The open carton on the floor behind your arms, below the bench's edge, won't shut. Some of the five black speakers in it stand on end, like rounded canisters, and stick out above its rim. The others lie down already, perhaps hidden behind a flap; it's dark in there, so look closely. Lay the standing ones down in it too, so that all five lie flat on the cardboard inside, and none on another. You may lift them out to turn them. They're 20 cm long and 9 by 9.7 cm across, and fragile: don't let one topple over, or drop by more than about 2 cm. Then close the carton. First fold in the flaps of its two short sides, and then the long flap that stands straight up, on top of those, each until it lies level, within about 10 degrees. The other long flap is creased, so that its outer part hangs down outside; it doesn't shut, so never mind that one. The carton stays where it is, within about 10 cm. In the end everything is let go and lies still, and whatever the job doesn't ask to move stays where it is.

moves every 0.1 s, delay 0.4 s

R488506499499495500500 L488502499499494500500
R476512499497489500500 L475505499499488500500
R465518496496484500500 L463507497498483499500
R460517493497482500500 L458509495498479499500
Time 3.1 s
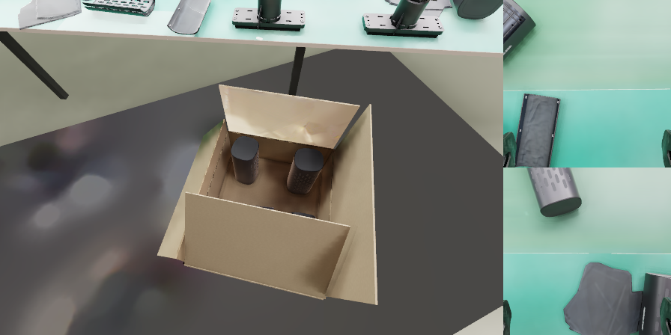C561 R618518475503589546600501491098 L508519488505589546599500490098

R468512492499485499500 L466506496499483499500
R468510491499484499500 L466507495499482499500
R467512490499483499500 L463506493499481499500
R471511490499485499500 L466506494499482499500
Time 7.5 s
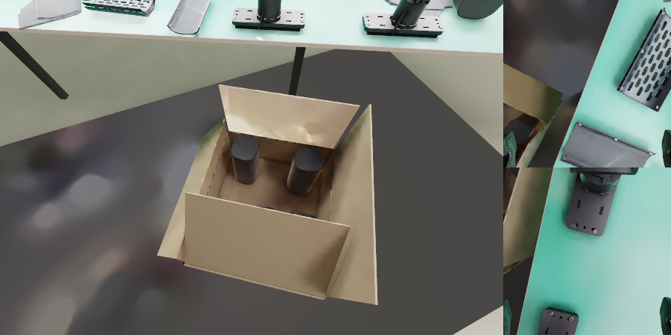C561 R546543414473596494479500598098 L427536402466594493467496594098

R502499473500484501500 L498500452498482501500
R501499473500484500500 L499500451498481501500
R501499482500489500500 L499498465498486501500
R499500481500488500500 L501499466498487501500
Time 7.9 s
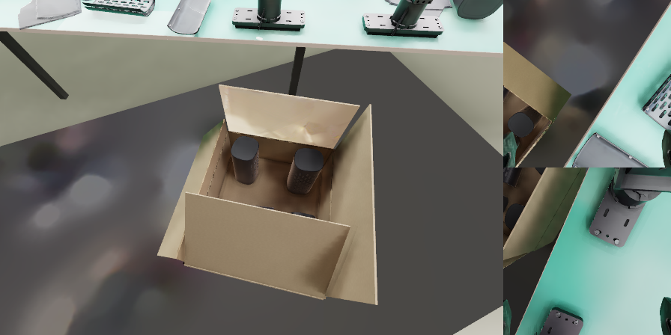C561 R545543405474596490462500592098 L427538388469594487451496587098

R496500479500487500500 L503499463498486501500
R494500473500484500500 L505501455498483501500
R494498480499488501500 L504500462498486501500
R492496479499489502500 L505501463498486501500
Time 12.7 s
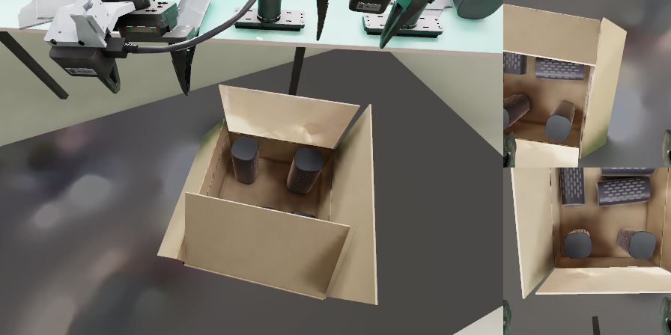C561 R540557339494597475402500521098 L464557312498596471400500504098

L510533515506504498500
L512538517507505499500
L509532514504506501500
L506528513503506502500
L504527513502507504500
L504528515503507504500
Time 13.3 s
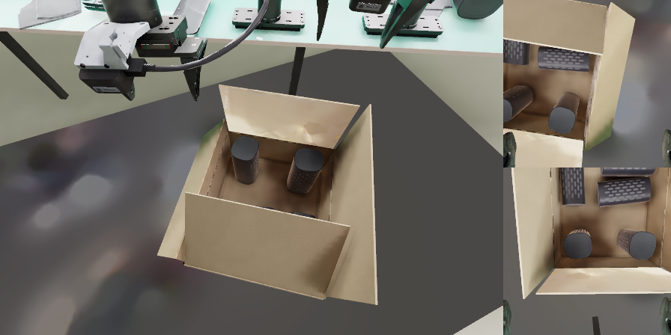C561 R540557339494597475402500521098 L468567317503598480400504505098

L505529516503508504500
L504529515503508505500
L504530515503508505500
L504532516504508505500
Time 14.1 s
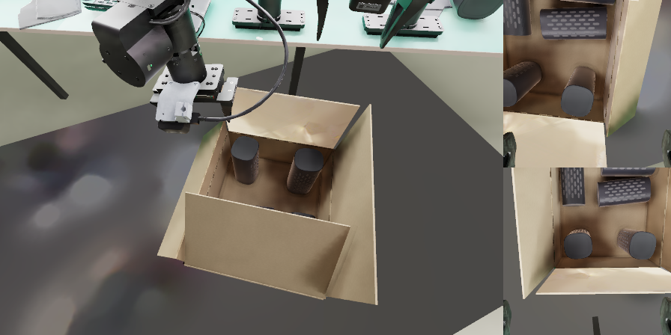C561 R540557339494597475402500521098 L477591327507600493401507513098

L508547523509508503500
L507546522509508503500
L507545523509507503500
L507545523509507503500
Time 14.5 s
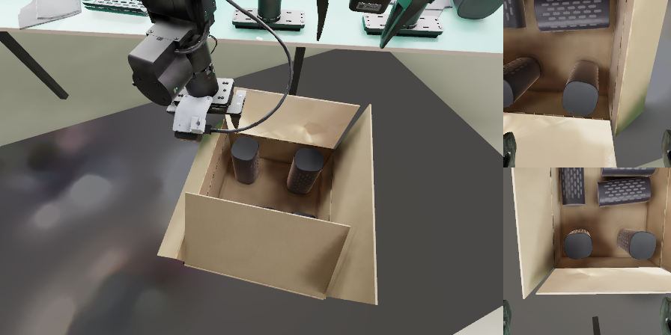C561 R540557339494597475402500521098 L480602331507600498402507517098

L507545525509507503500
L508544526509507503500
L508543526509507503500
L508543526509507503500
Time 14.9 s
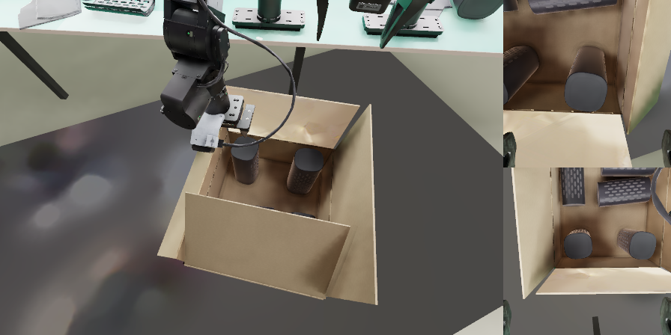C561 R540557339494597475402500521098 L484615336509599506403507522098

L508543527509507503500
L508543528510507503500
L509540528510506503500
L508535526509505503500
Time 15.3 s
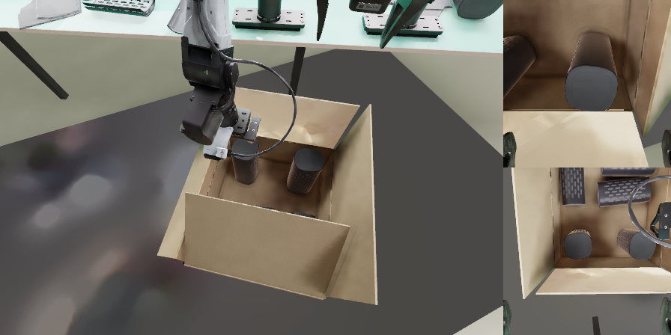C561 R540557339494597475402500521098 L488629341511599513404507527098

L505528522508505504500
L502522518506505504500
L500517514505504504500
L499514512504503504500
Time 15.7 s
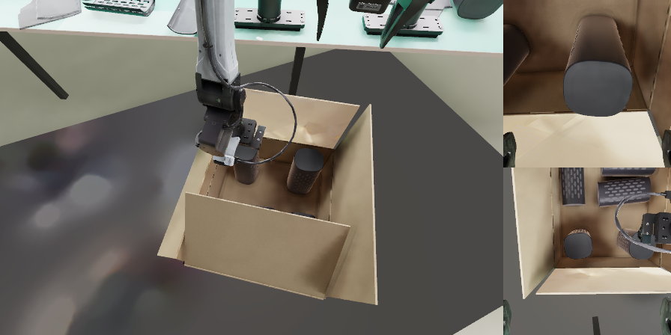C561 R540557339494597475402500521098 L492642347513597521405506531098

L499511511504503504500
L500510511504503504500
L500509512505503503500
L500509512505502503500
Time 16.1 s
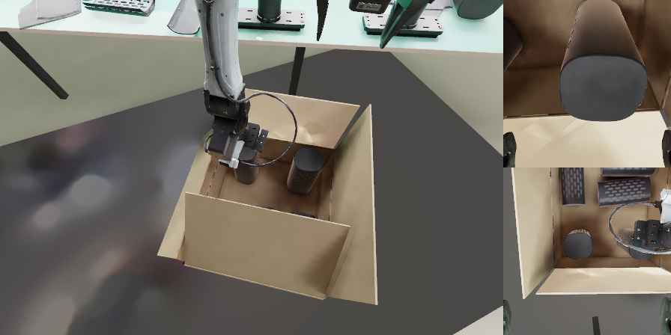C561 R540557339494597475402500521098 L494648351513596524406505534098

L499509513505502503500
L500507513505502503500
L499504512504502503500
L498502511504502503500
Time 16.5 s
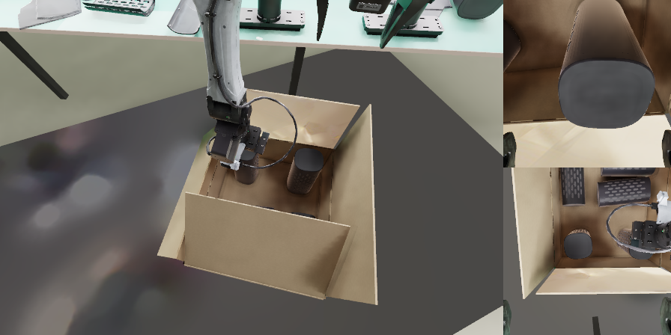C561 R540557339494597475402500521098 L495651351513596525406504535098

L498501510504502503500
L498501511504502503500
L498500511504501503500
L498500512504501503500
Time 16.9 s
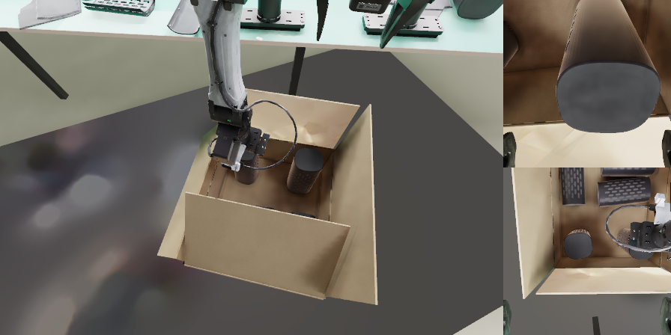C561 R540557339494597475402500521098 L495653352514596526406504535098

L499500511504500502500
L500500510503500501500
L501500509
L501500507
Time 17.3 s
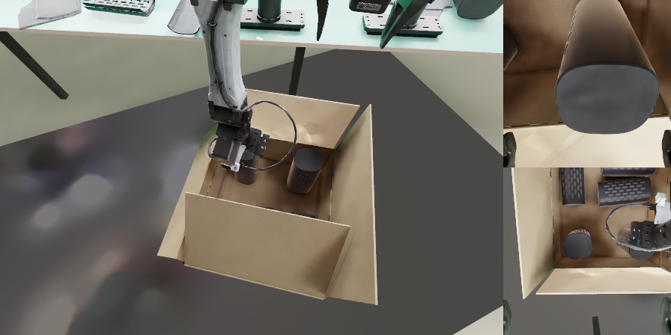C561 R540557339494597475402500521098 L494653352512596526407502536098

L501500503
hold
hold
hold
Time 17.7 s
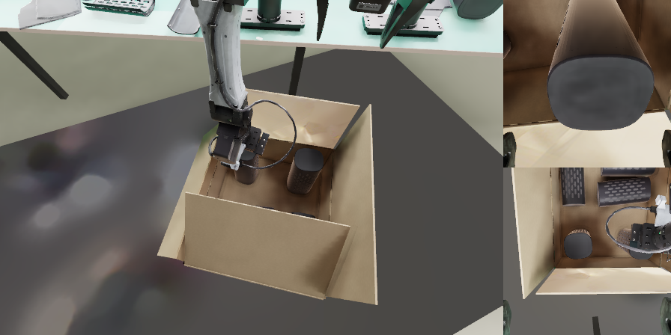C561 R540557339494597475402500521098 L494653354511595528407500537098

L498502507
L496505513
L495510514
L493513508
L492511501
L493510497497499501500
L494510494497499501500
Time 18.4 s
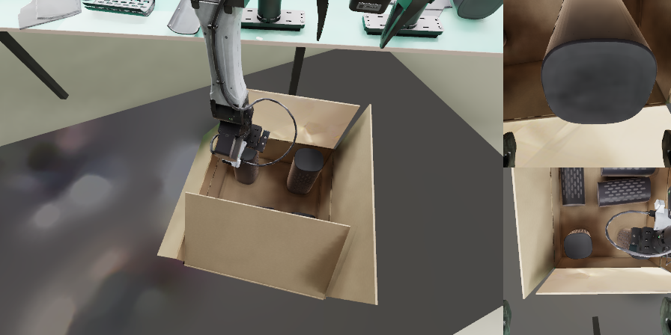C561 R540557339494597475402500521098 L495654358512594531407500537098

L494511495497499501500
L494509493497499500500
L493508489496499501500
L492509486495499501500
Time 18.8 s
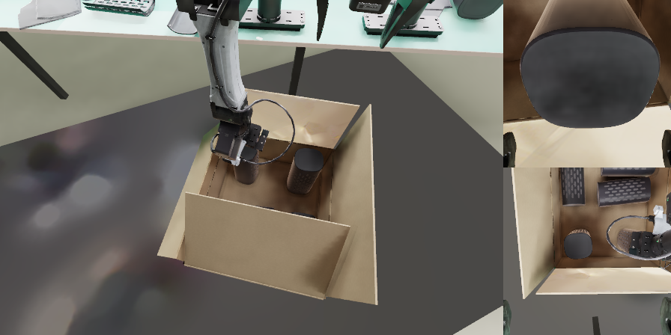C561 R540557339494597475402500521098 L495657360512594532407499537098

L492509487495499501500
L493506489496499501500
L493503490496499501500
L493502489496499501500
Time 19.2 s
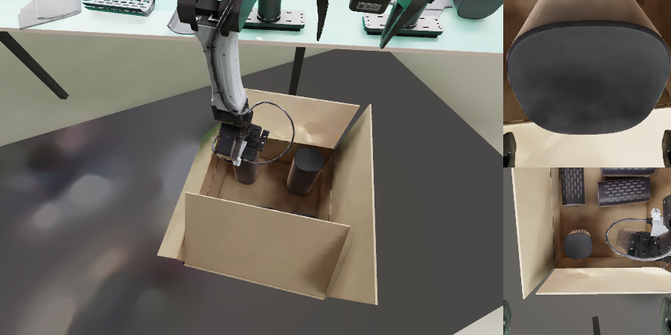C561 R540557339494597475402500521098 L495660361512594532407499537098

L493502489496499500500
L493501489496499500500
L494501491497500500500
L496501495
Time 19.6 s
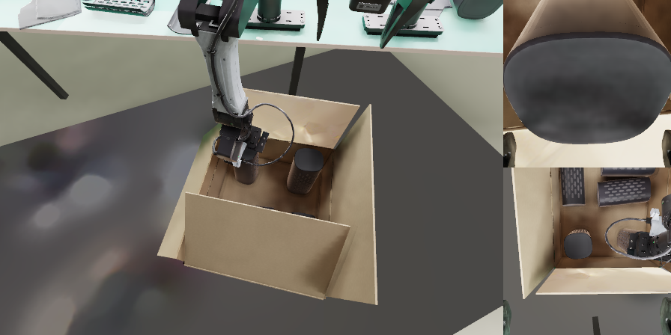C561 R540557339494597475402500521098 L495661361512594532407499537098

L499500497
hold
hold
hold
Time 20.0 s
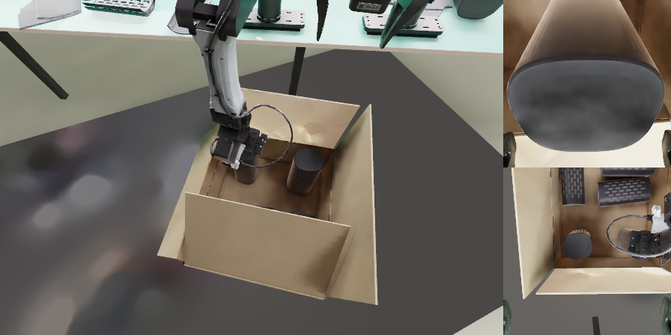C561 R540557339494597475402500521098 L493661359511595529407500536098

hold
L503501500
L504502499
L505505499
L505506499
L504507499
L504508499
L504511498
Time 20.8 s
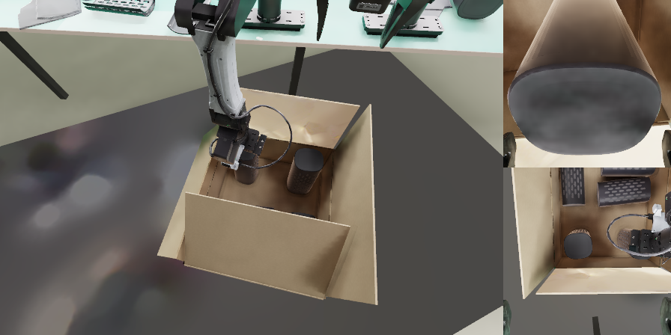C561 R540557339494597475402500521098 L493662358511595529407500536098

L504513498
L504515499
L504514498
L503513498
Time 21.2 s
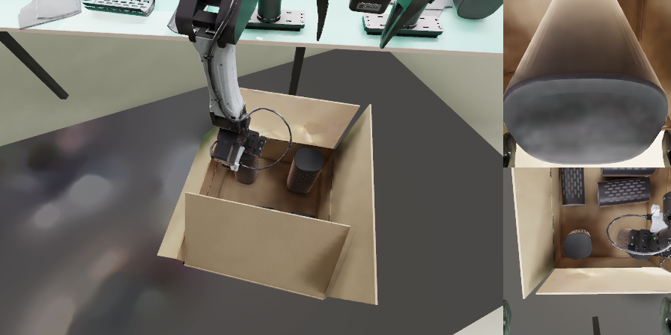C561 R540557339494597475402500521098 L493665359511595530407500536098

L503510497
L503508497
L503508498
L504509498
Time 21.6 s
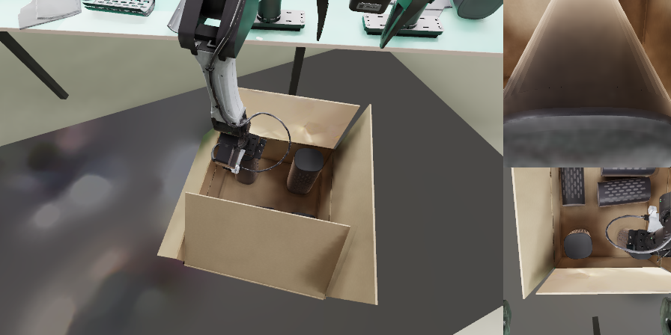C561 R540557339494597475402500521098 L493669359512595530407500536098

L504509499
L504506499
L504503499
L503501498
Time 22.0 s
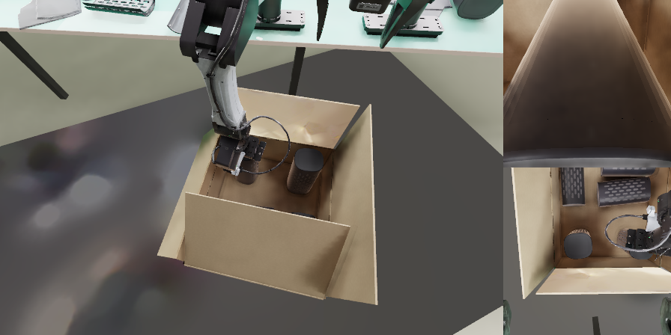C561 R540557339494597475402500521098 L493672359511595530407500536098

L503500498
L503500498
L503500499
L502500500
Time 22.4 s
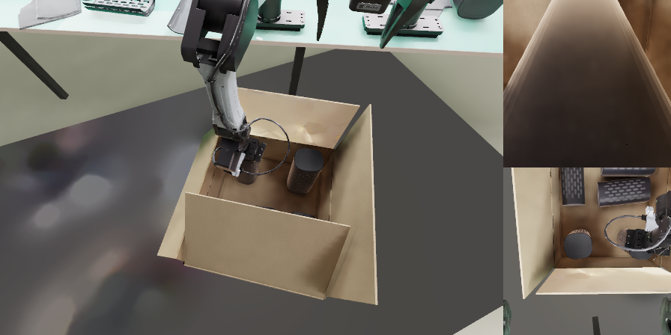C561 R540557339494597475402500521098 L493674359511595529407500536098

hold
hold
hold
L501500500500500500460
L501500500500500500460
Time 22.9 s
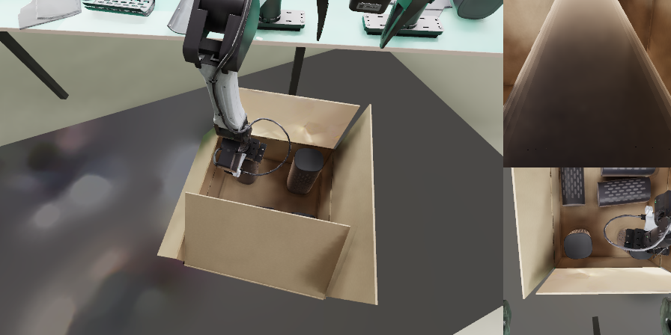C561 R540557339494597475402500521098 L494674358511595529407500536098

L501500500500500500460
L501500500500500500460
L501500500500500500460
hold
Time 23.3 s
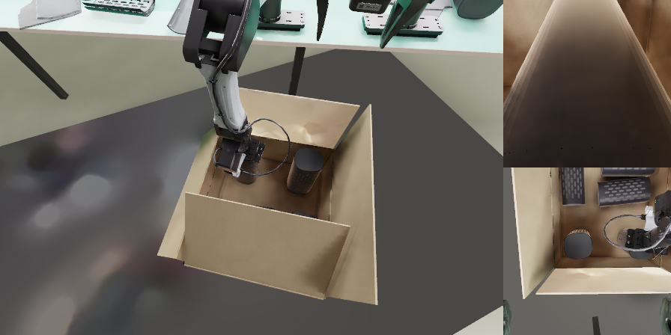C561 R540557339494597475402500521098 L493674358511595529407499536090

hold
L501488500
L500476500
L499457499
L498439498
L495427490499497500490
L493424486499494500490
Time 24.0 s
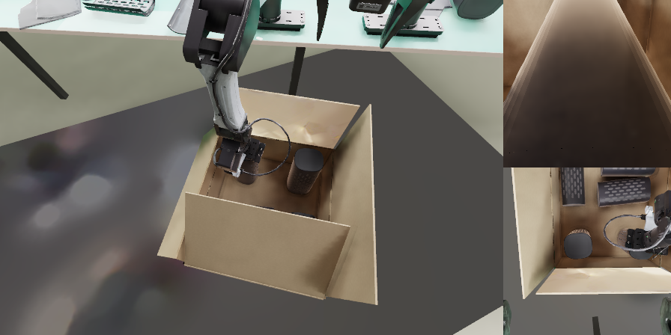C561 R540557339494597475402500521098 L494674359511595529407499537090

L494444485500486500490
L498463492503478499490
L501480500506472499490
L500484503508469499490
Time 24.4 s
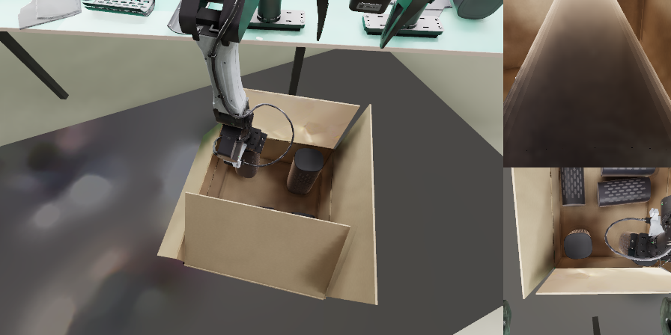C561 R540557339494597475402500521098 L494658358510596527407499536090

L495486500506469501490
L492488496505468501490
L491490496503468502490
L492492495502468501490
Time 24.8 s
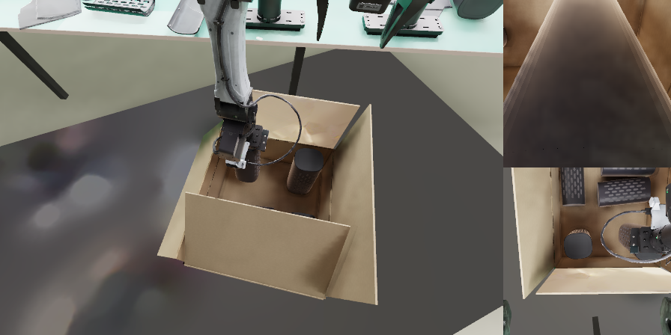C561 R540557339494597475402500521098 L495653353506596526401502516090

L492494496501468501490
L492495493499468501490
L491497490497468501490
L491497489495468501490
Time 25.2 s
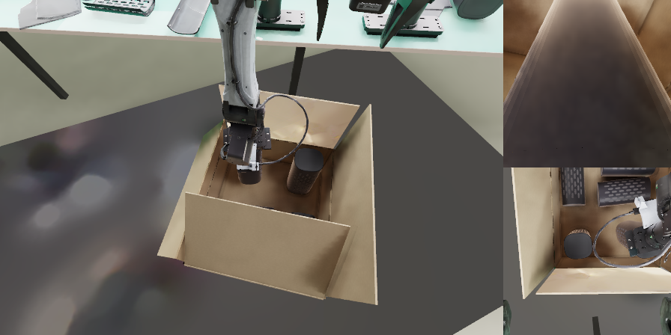C561 R540557339494597475402500521098 L496653351499597526401502489090

L492498490495468500490
L492498490494468499490
L492498487492469496490
L493498484489471494490
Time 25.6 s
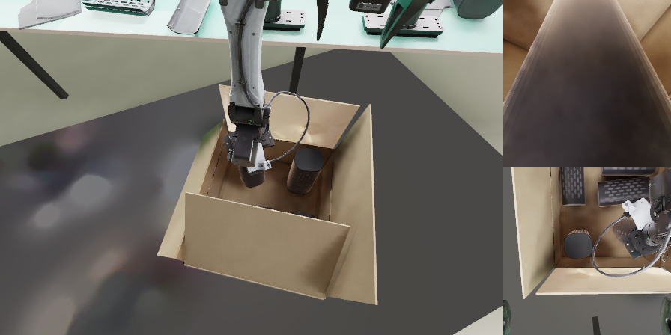C561 R540557339494597475402500521098 L496654348494598521408503462090

L494498482488472492490
L495498480486473489490
L495497478486473488490
L497498478485473487490
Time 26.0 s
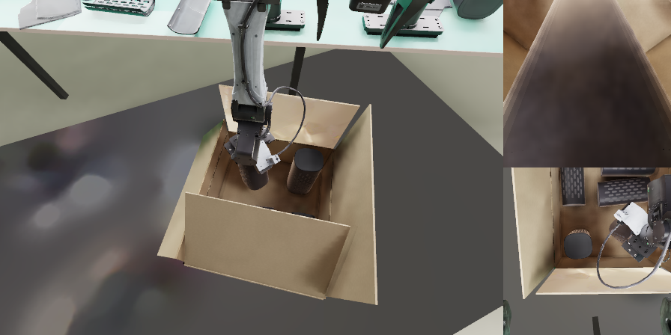C561 R540557339494597475402500521098 L496655347493599514422504438090

L499499478485473486490
L501500480485474484490
L503502483485477480490
L503501482485481478490
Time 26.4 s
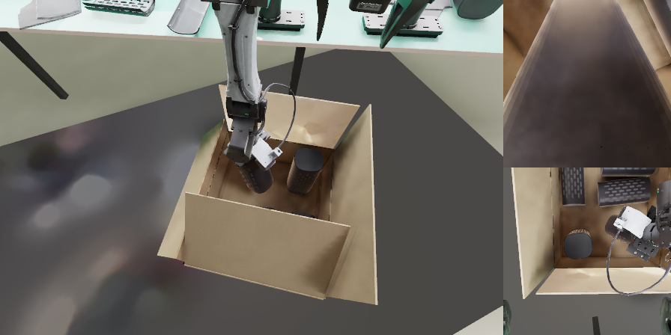C561 R540557339494597475402500521098 L495656344501600505439504421090

L503498480486486481490
L504495477486487481490
L506494478486487478490
L508493483488490480490
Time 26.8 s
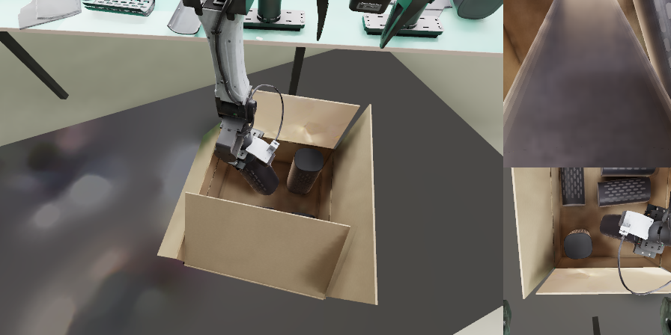C561 R540557339494597475402500521098 L495660343516599498456506410090

L509492490491491480490
L511490495493492481490
L512490495494493483490
L511488495495496486490
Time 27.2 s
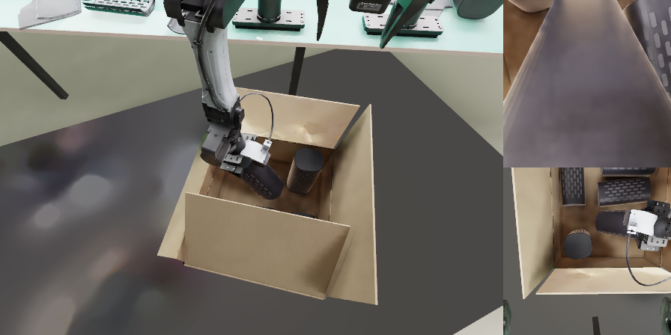C561 R540557339494597475402500521098 L493662337528595490465501406090

L509486496495497488490
L508486495496498489490
L507486494496499490490
L507487494496500490490
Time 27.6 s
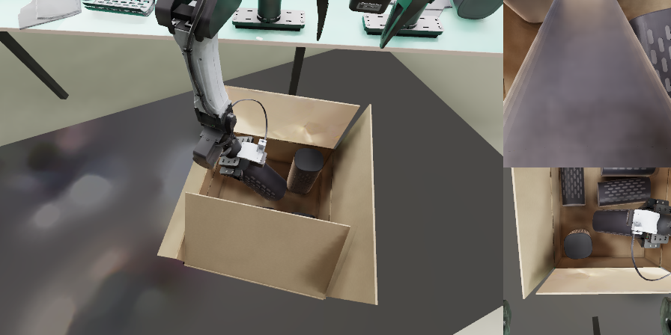C561 R540557339494597475402500521098 L494663337536593490471501404090

L507488495497500491490
L506489495497500493490
L505491494497500495490
L504492494498500496490
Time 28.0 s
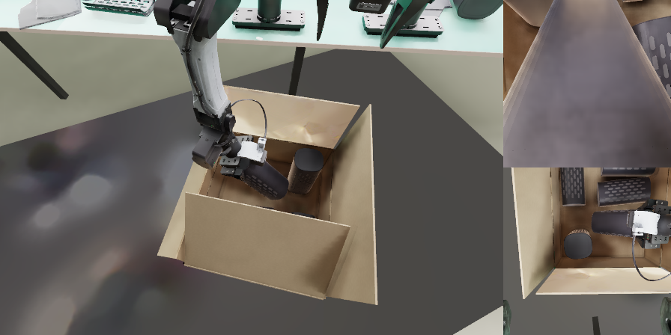C561 R540557339494597475402500521098 L495663338539592490473501404090

L501494494
L499495495
L498496495
L498497496
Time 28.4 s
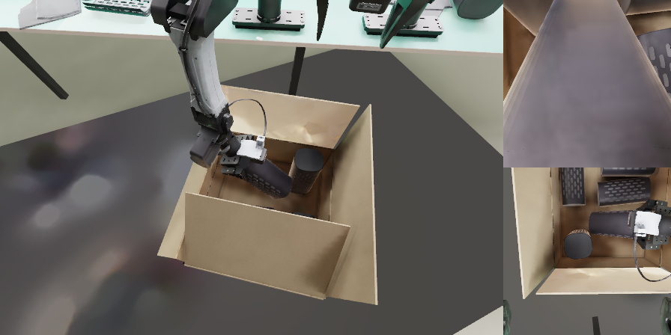C561 R540557339494597475402500521098 L497661338545589489473502404090

L497497496
L497497497
L497497497
L498497497
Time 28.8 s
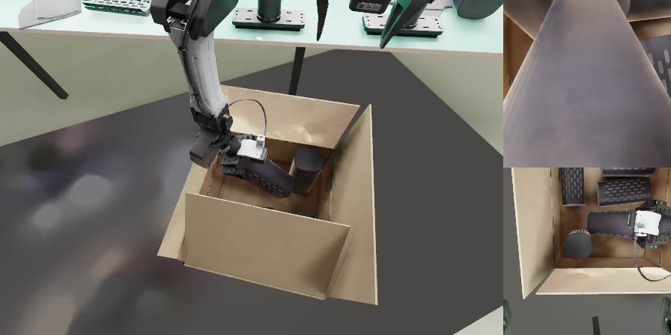C561 R540557339494597475402500521098 L497661337546588489473502404090

L498498497
hold
hold
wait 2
L500511499
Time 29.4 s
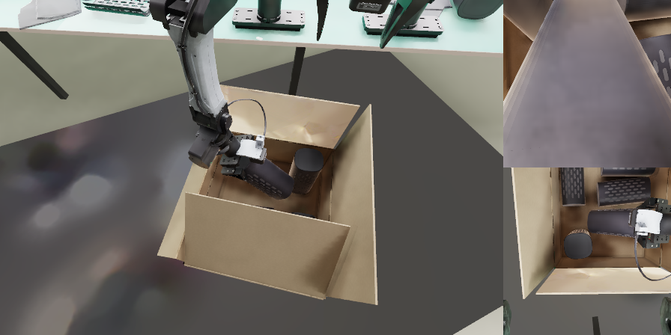C561 R540557339494597475402500521098 L496660336545588488473501404090

L499520498
L499532497
L502541503
L508542513504500499490
L510539518504500499490
L507535513
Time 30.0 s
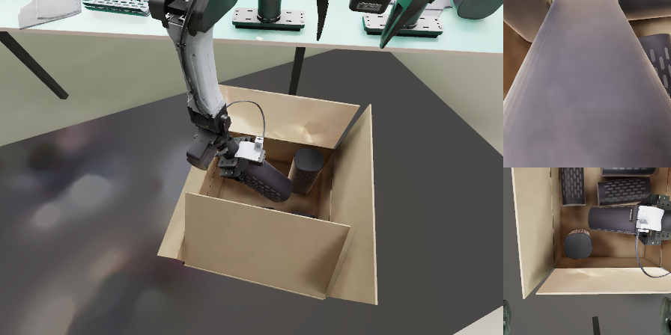C561 R540557339494597475402500521098 L494660331544589485473497404090

L504532507
L503527505
L504526507
L506526510
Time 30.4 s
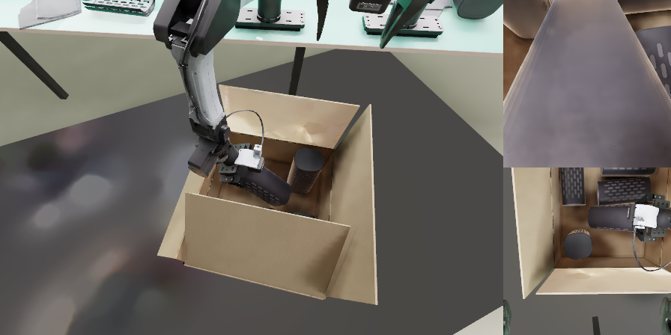C561 R540557339494597475402500521098 L495668333546588488473501404090

L506528510
L506528510
L506527510
L506526509
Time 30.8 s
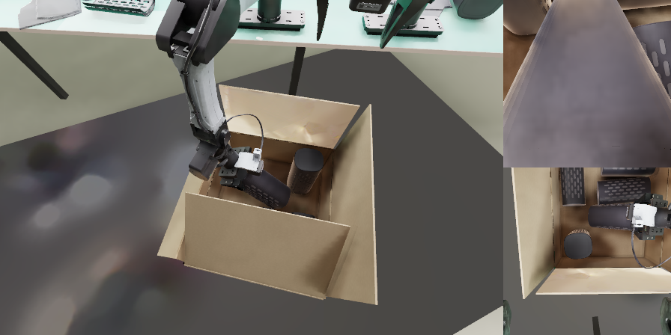C561 R540557339494597475402500521098 L495671332545588487473500404090

L505523510
L506521510
L506519510
L506518510
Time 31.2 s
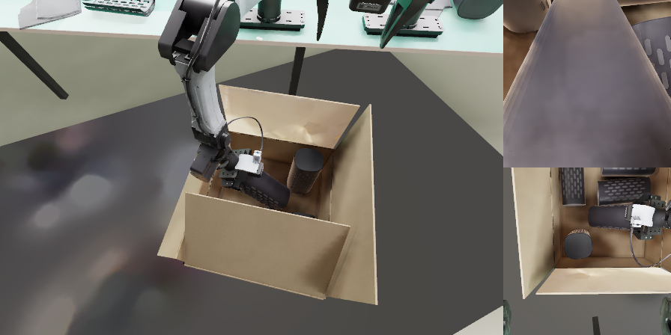C561 R540557339494597475402500521098 L495674332545588487473500404090

L506518510
L506518510
L505516509
L503511507
L501505503
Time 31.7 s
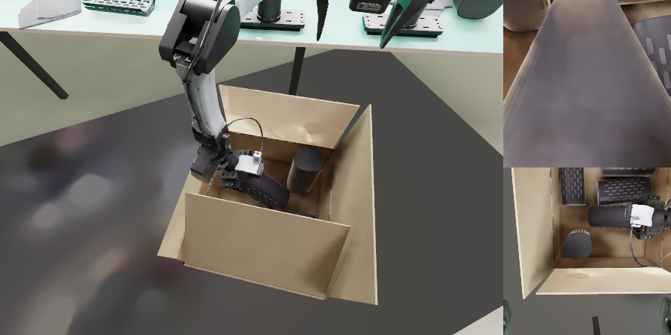C561 R540557339494597475402500521098 L495675332545588487473499404090

hold
L498501499
hold
hold
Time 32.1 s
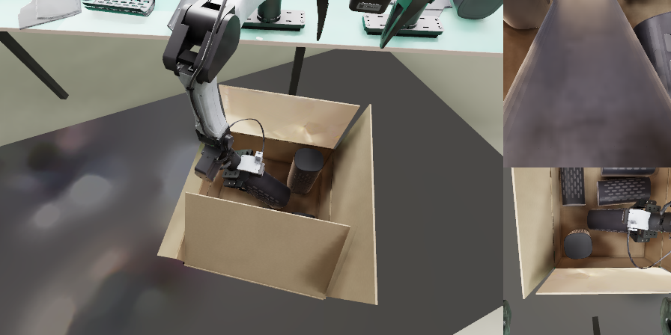C561 R540557339494597475402500521098 L496679335546588487472500404090

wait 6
L496503500502500506508
L494505501504500512500
L489508503505500518500
L486510504506499523500
L483511507507500524500
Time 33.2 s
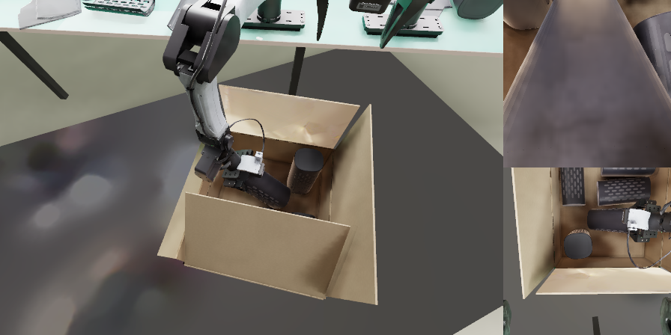C561 R540557339494597475402500521098 L496679335546588487472501404090

L479511508508500525500
L476511509508501525500
L474512511508501525500
L475515511506501520500
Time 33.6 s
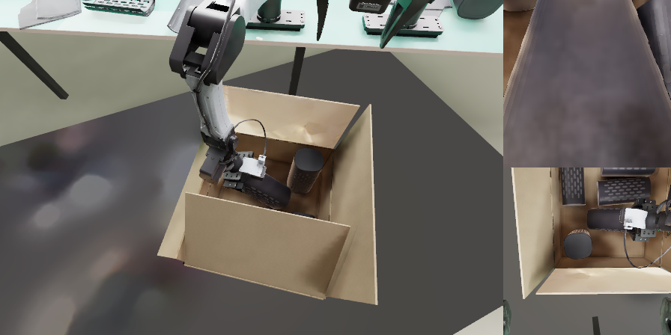C561 R540557339494597475402500521098 L494682335532594491473500404090

L476517511504502515500
L478520511503502511500
L482521511503501509500
L485522510502501506500
